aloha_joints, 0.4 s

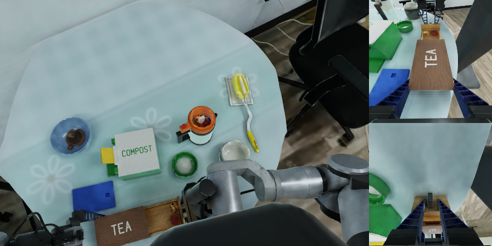R joints -41 -39 65 -122 -45 76 81, 200 -5 22, -1 25 -97, -100 -2 0, 35. L joints -41 82 -97 -90 1 -44 64, 195 238 21, 2 -82 -57, -100 -3 0, 92. Camera 148 7 867, 37 -9 -92, -23 -97 0
[-0.720, 1.429, -1.701, -1.563, 0.023, -0.775, 1.108, 0.89, -0.721, -0.673, 1.136, -2.129, -0.791, 1.330, 1.421, 0.34]

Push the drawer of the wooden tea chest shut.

[-0.720, 1.430, -1.701, -1.563, 0.023, -0.775, 1.108, 0.76, -0.774, -0.394, 1.143, -1.959, -0.721, 1.428, 1.464, 0.35]
